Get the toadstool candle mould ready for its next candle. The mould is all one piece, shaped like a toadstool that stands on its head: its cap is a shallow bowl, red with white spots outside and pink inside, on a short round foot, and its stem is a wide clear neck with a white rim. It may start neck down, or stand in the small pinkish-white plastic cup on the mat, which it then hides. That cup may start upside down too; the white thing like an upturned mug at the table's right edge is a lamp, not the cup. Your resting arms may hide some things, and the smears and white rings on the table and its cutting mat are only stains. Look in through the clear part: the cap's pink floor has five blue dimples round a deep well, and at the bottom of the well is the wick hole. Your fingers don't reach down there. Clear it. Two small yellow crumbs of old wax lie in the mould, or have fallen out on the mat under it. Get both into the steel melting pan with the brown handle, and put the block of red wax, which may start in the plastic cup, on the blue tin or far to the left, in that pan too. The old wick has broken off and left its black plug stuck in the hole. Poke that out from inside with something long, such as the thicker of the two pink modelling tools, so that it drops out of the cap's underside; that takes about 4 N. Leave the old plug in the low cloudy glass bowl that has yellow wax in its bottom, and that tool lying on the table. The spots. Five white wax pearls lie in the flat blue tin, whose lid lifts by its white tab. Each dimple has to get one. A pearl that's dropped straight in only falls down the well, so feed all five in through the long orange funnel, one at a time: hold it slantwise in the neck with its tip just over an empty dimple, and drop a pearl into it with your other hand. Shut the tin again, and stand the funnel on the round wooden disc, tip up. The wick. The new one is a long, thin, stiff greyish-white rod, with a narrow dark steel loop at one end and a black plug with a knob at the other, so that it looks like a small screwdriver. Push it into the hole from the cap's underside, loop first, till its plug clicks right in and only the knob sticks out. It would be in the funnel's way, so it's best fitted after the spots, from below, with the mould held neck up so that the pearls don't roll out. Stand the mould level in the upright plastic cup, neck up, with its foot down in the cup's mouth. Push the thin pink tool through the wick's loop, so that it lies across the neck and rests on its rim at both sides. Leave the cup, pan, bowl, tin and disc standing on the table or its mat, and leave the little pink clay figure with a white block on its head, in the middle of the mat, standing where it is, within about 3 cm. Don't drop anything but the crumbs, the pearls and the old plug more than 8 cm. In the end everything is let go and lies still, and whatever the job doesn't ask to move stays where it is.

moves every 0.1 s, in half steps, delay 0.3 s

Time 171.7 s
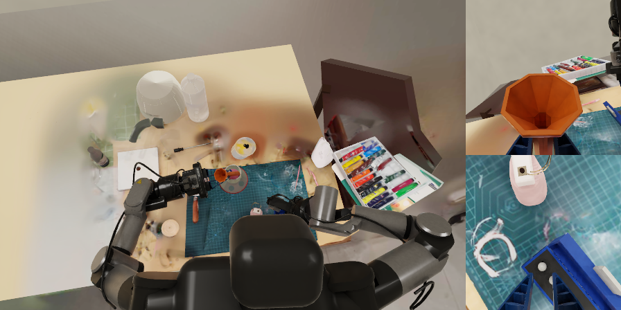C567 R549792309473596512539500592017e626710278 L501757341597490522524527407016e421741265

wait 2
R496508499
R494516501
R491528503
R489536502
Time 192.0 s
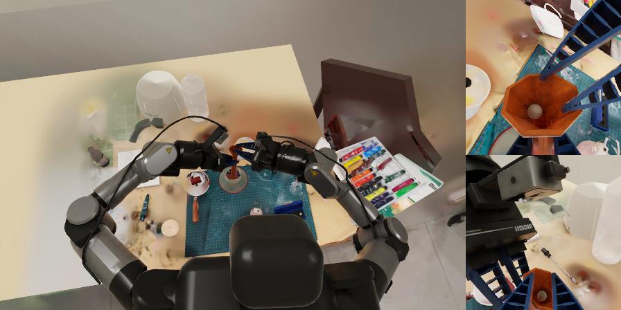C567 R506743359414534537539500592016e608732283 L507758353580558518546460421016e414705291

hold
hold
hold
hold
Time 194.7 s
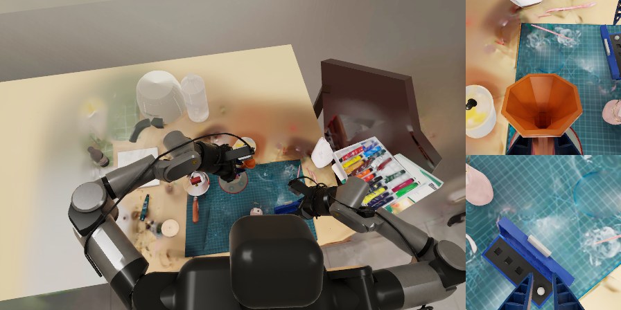C567 R563785320469593520554500584017e632713262 L513759347563576515519503402016e419694297

R501508494
hold
hold
R496510499
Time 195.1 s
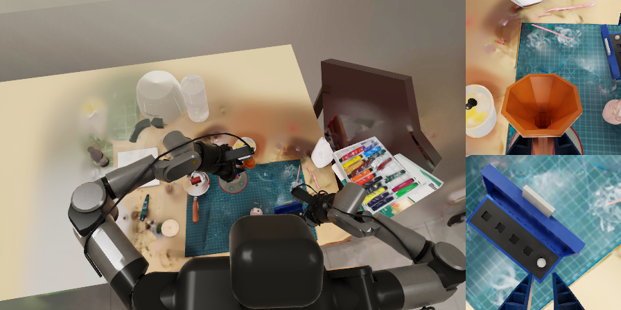C567 R569793315477596515555500584017e631714261 L513759347563576515519504402016e419694297

R494518501
R491528503
R489534504
R489526502
R492514501
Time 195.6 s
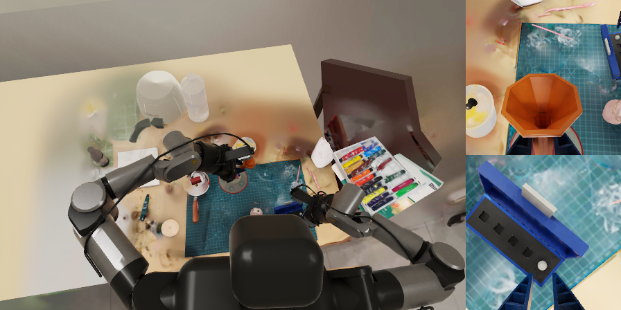C567 R569795315477596515555500583017e631716261 L513759347563576515519504402016e419694297

R495506503500498500488
R498504502500498500488
R500502502500500500495
hold
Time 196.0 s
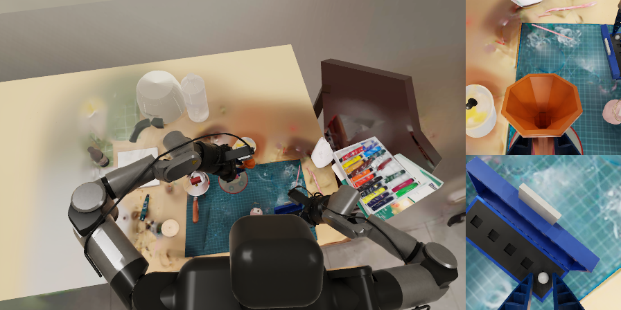C567 R567800315477596515555500583014e629719261 L513759347563576515519504402016e419694297

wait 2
R500488500
R500476500
R493446507501500504500
R486426512505500507500
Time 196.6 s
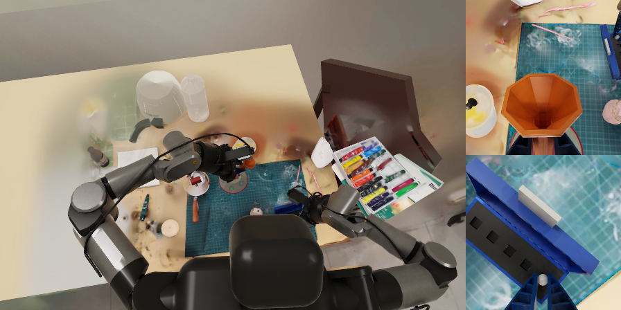C567 R567800315477596515555500584008e629719262 L513759347563576515519504402016e419694297

R465414528515498517500
R445412537520498526500
R436412544523500532500
R429414546524500535500
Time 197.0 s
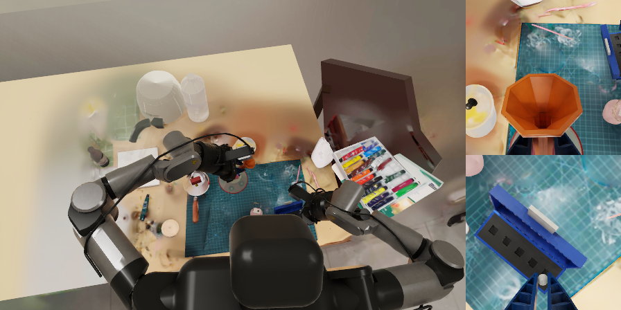C567 R564788317472595517555501583008e631715262 L513759347563576515519504402016e419694297

R427416546524500535500
R423414545524498537500
R423412545524498539500
R425412546524500539500
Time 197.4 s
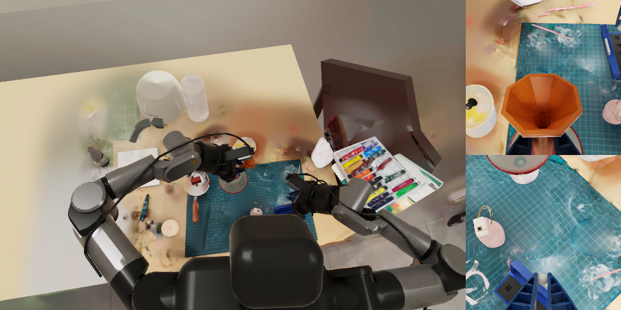C567 R550770327451581532555500583008e632713261 L513759347563576515519504402016e419694297

R425412546524500537500
R425412548524500537500
R431430545521500532500e456560517
R439450538518500525500e452558518
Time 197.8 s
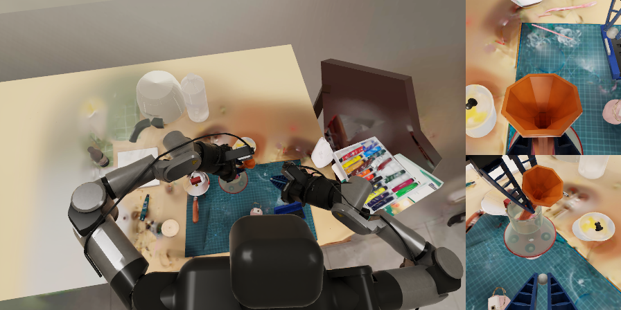C567 R534752336432558544554501584008e629719261 L513759347563576515519504402016e419694297

R452484528509500516500
R466514518503500507500
R480522513
R487516506
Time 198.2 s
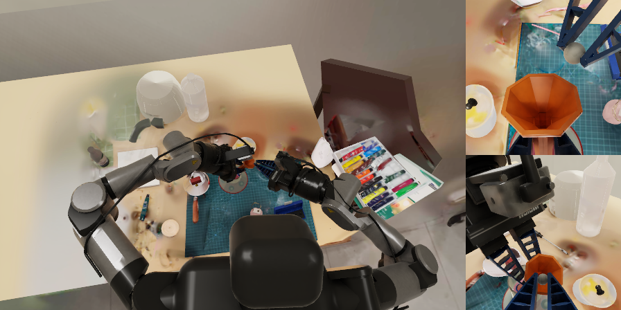C567 R521740345422537551555500584008e621730264 L513759347563576515519504402016e419694297

R493506503
hold
R498498502502500500510
R498498502502500500510
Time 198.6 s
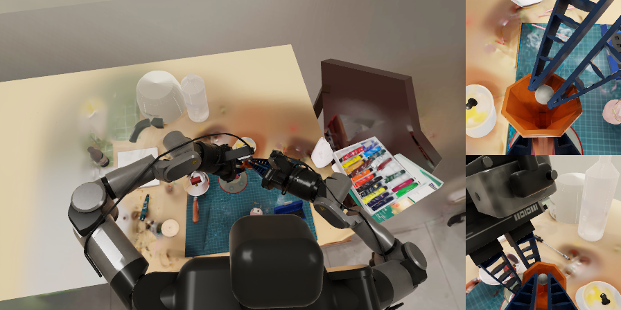C567 R517743347422535551555501584008e617734265 L513759347563576515519504402016e419694297

R498498500500500502507
hold
hold
hold
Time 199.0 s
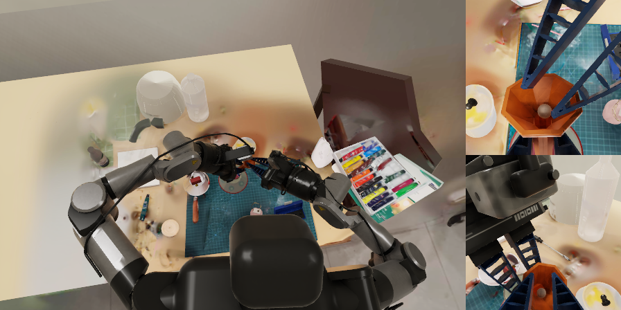C567 R517743347422535551555500584016e617734265 L513759347563576515519504402016e419694297

hold
hold
hold
hold
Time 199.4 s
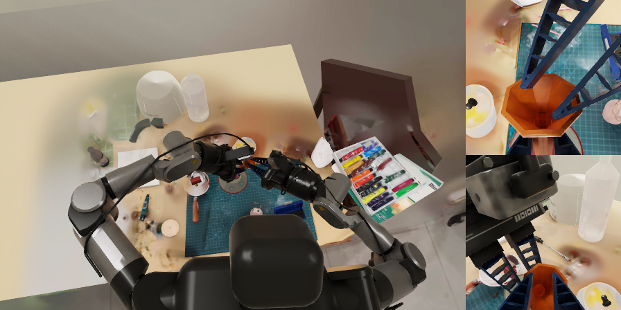C567 R517743347421534551555501584017e617734265 L513759347563576515519504402016e419694297

hold
R507492497502496498500
R514484492503494496500
R526490488507484485490
R532494481510470475490
R539514488512462468493
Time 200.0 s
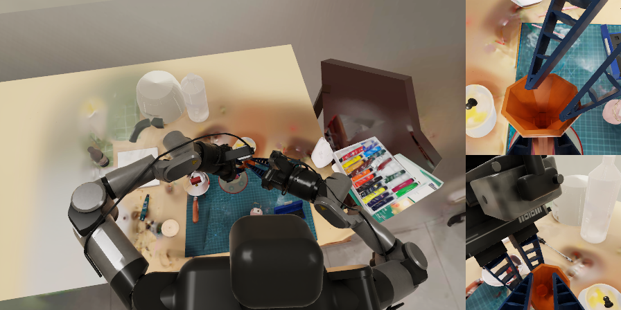C567 R518742346420534550553501585017e618732266 L513759347563576515519504402016e419694297

R539528488514456464500
R538534490514454464500
R536534490512454464500
R535538488512454464505 L504490501
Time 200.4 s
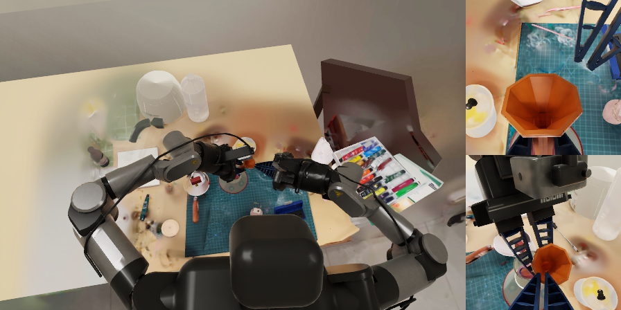C567 R524744342417546533529485594002e625720271 L513759347563576515519504402016e419694297

R535538488514454464505 L510482502
R533542487514454464500 L522462502
R531544487514452464500 L532448504
R533548487514452464500 L536440504
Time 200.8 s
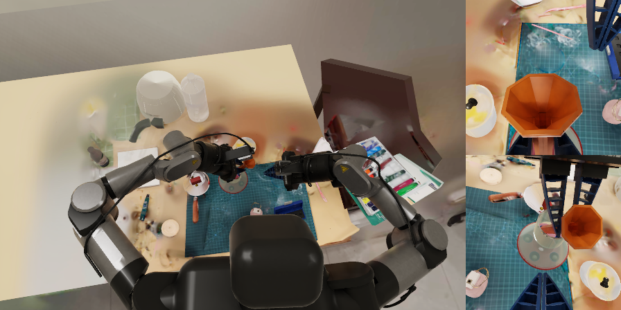C567 R532752339425566510489473596001e623715280 L513758347563576515519504402016e420693298

R533550487514452464500 L535440506
R533554485514452464500e479468537 L535438506
R531556485514452464500e482466535 L535438506
R541560487515452460500 L514446502499496492490
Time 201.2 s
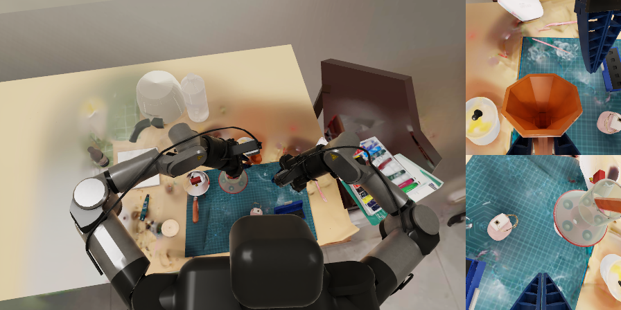C567 R539763335445583494449471581001e618711288 L519749347563577515519503402016e423689300

R537562486513452462500 L492454497497492483490
R531564483512454466500 L447474489489484468490e421540443
R531564483512454466500e475486524 L414486481484478453490e392562408
R523548486508466475500e482478521 L390500481481472448490
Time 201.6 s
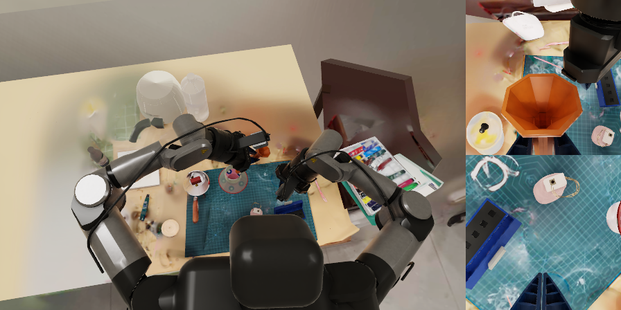C567 R547775332473596489417483554001e614707295 L523737348566574515521502402016e423686300

R516530493507476483500 L388502478479472446490
R508514499506488491500 L390504479479472448490
R500504498 L392504481478472450490
Re498466512 L419502486484480463490
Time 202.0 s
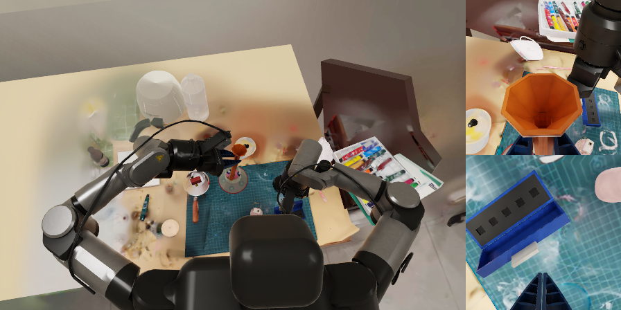C567 R552787330496600492404498528001e609706299 L506733344585549520532483407016e405695282

Re498460514 L443504492488486476490
R510496504 L474498496496492487490e499526471
R504496501 L492502501e502516488
R502498500
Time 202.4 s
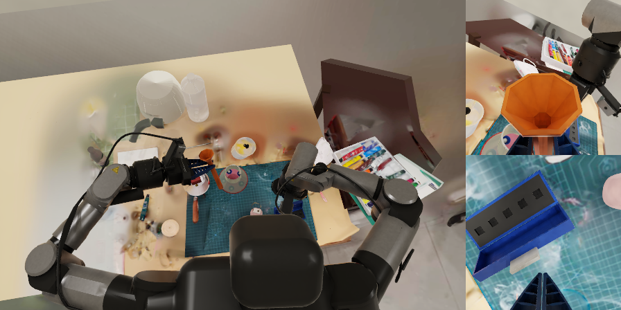C567 R552789329498600493403500525001e608704300 L488733340592524530537462415016e396705262

hold
hold
hold
hold
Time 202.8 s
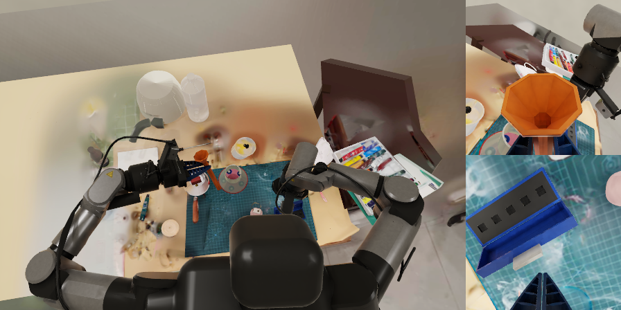C567 R552788329499600494403500525001e608702301 L486733340592521532538460417016e396708259

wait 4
R502508500
R502514502
R502524500
R500532498e493496507
R504518489e499482506
R509496485
R508482479
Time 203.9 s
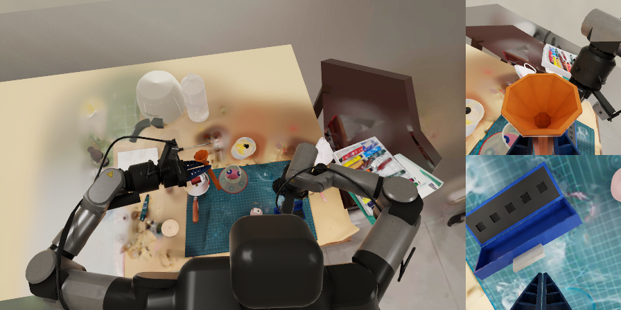C567 R553791329498600494403500525001e608702301 L486733340592521532538459417016e396708259

R507478473
R509480469
R509484469e516472493
R510490467e514474492
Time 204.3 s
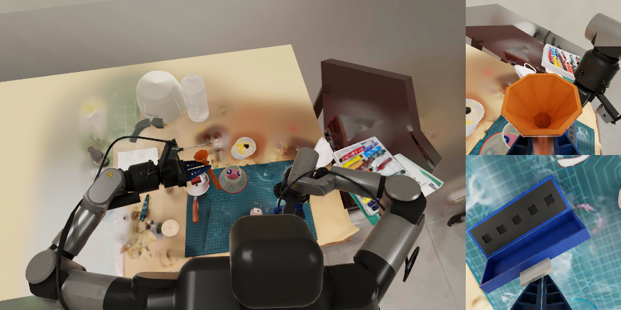C567 R554791325499600494403500525001e610699301 L486733340592521532538459417016e396708259

R512494468
R510504467
R510510465
R510520467
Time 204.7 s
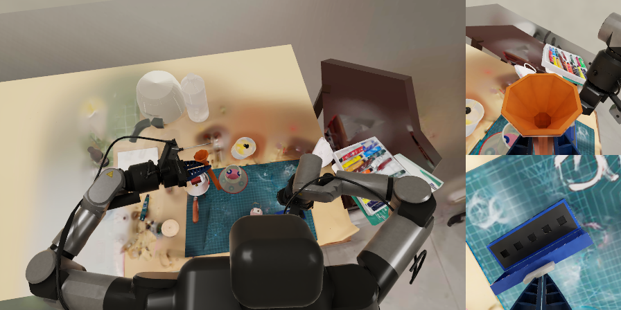C567 R556788319499600494403500525001e613695298 L486733340592521532538459417016e396708259

R509526473
R506530477
R505530483
R502524488
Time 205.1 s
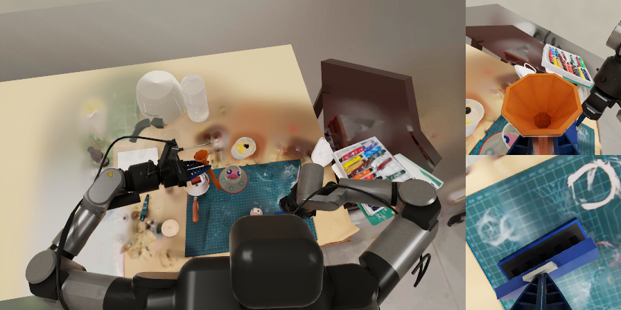C567 R558790313499600494403500525001e616695296 L486733340592521532538459417016e396708259

R499518494
R498510498
R498504500
hold
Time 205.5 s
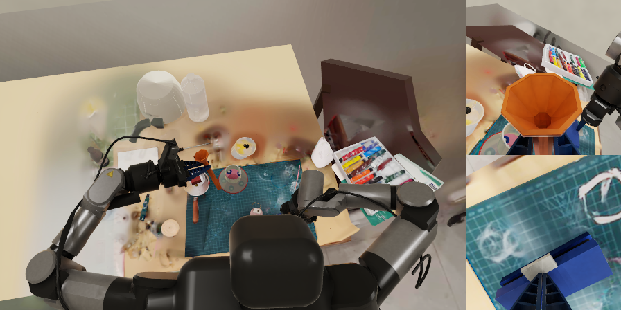C567 R559795310499600494403500525001e617697295 L486733340592521532538459417016e396708259

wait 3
R498506500
R500508500
R500508500
R500510500
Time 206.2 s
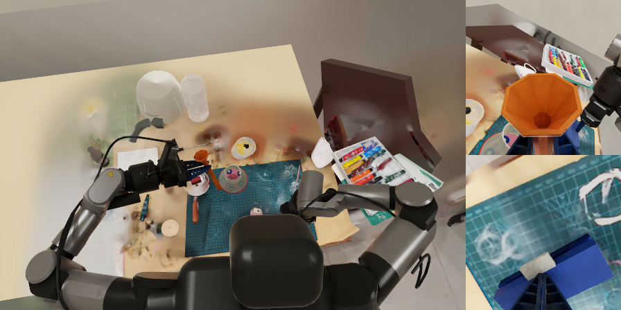C567 R559796310499600494403500525001e616698295 L486733340592521532538459417016e396708259

R500510500
R500500500
hold
R500500500
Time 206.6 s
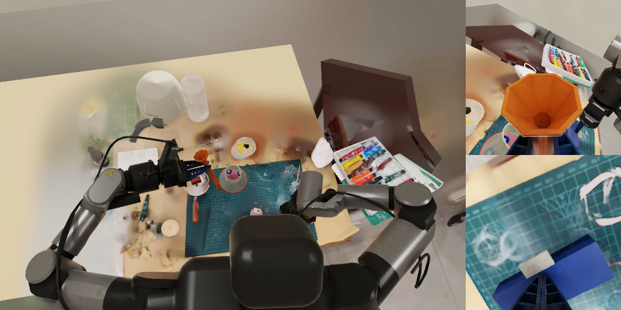C567 R559797310499600494403500525001e616698295 L486733340592521532538459417016e396708259

R500498500
R500496498
R502494498
R502496500
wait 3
R500486500500500500505
R500474500500500502505
R487458504498490512524
R475448504494480521524
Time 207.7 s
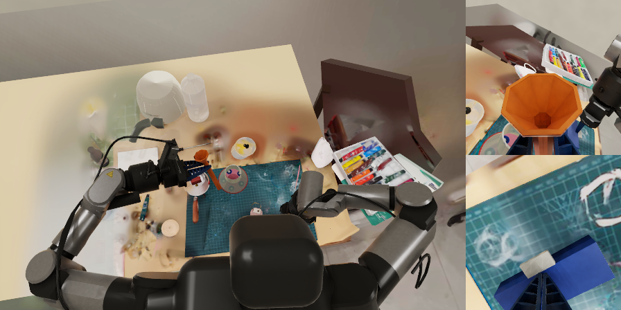C567 R559796310499600493403500525001e617698295 L486733340592521532538459417016e396708259

R462446510496474534527 L502504498496502497490
R453452512496468544516 L507506497492502497490
R453456512500470547508 L513514494485504493490
R453456512504472547500 L518518489482506489490
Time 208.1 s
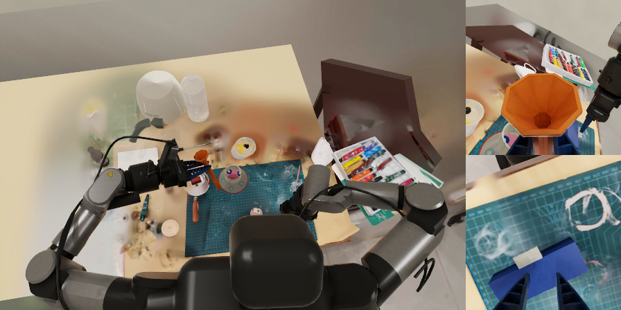C567 R554787309487599489402489513027e620693293 L486733340593521532538459417016e396708259

R450454509510474548500 L525526486476506484490
R447454511514478549500 L531530485471506483490
R446452509522482550500 L533532484469508482490
R443450510528486552500e521534459 L532530481471508481490
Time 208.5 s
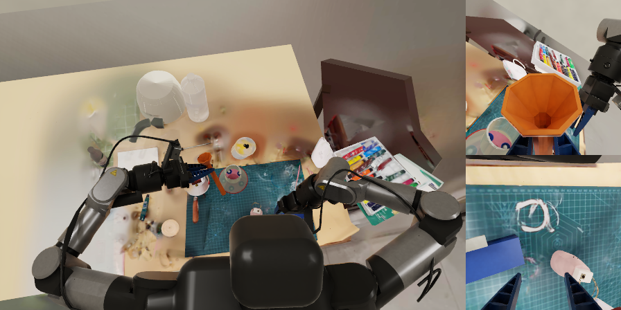C567 R543777311457588483412454488039e625691287 L489736338595518526532447421016e398712261

R444450504532488546500e522536457 L531532483469508480490
R438450505537494545500 L531532483469508482490
R441450502540498539500 L529526487474506485490
R443454500543502534500 L524522488478506486490
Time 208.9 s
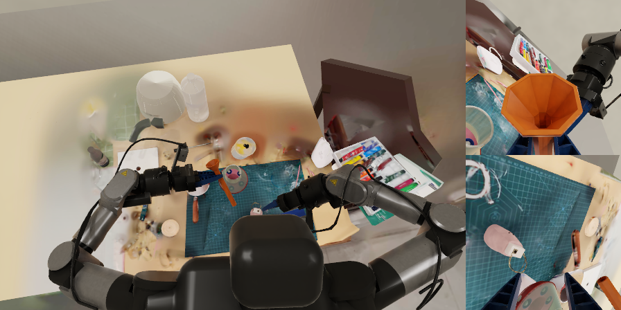C567 R530766313429569490438430464039e629695280 L496742334598509518519427434016e403719265

R458466497531502522500 L516516493485504491490
R472478495518502513500 L509512495491502494490
R486488500511502506500 L502504498
R495498495
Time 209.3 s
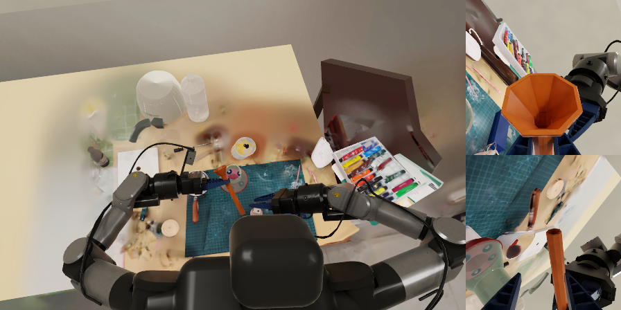C567 R518756315413548507457431441039e631701274 L501748331599502512508415448016e408726267

R499502496
hold
hold
hold
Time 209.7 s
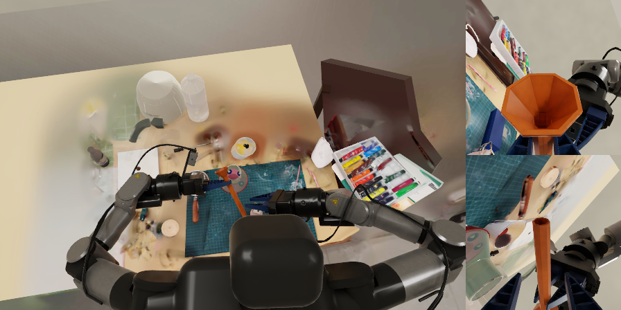C567 R516753315411544511460434437039e631703272 L502748330599500511506414450016e409727268

R494504499
R486508500
R472512499502498502500
R463518502
R463518504
R467514502
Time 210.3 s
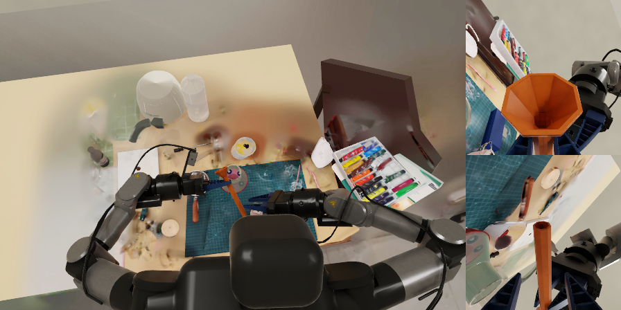C567 R514755315411544511460434437039e630704274 L502749331599500511506414450016e409727268

R477508502
R487506502
R493504503500500500460e496512499
R496502501500500502460
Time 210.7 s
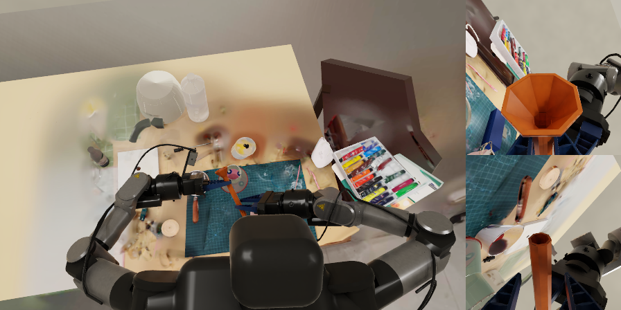C567 R507758315411544511460434436039e627708279 L502749331599500511506414450016e409727268

R498500500500500502475
R498500500500500500484
R498500500500500500484
R498500500500500500484
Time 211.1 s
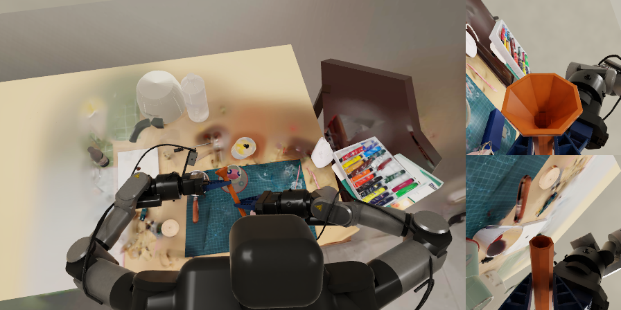C567 R506759316410543511461434436016e626709279 L502748330599500511505413450016e409727268

hold
L502500500500500500525
L502500500500500500525
L500500498500500500518
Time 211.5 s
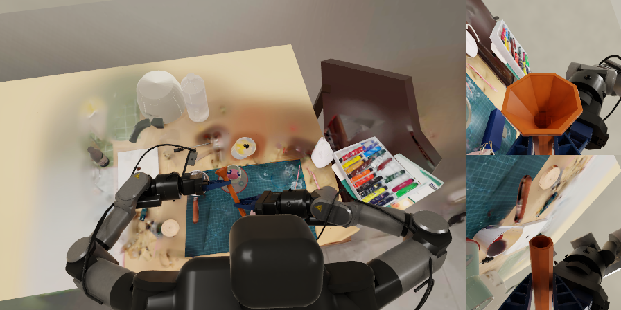C567 R506759316410543511460434436016e626710279 L502749331599500511506413450016e409727268

hold
hold
hold
hold
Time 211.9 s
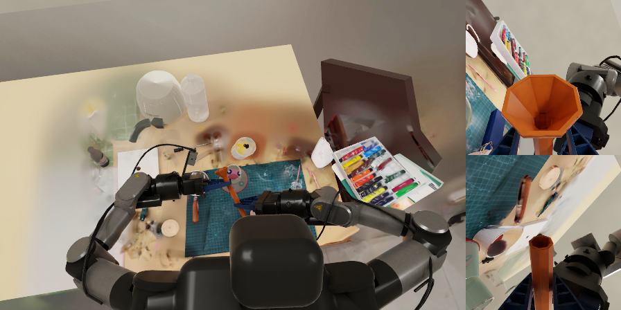C567 R506759316411543511460434436016e626709279 L502748331599500511506413450039e409727268

L494500499
L490500498
L476500500
L465500500
R501498496490502500490 L455500504505502505500
R499494492482506499490 L450500505510504510500
